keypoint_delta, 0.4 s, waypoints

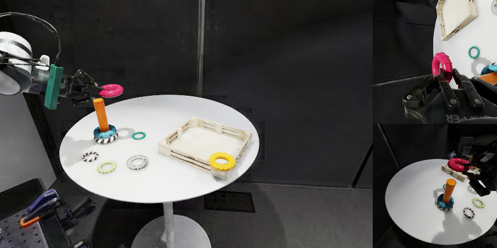R -330 283 762, 77 39 51, -32 92 -21, 28. Camera 520, 0 48 88, 100 0 0

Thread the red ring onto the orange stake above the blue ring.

R454470500477523515496472525
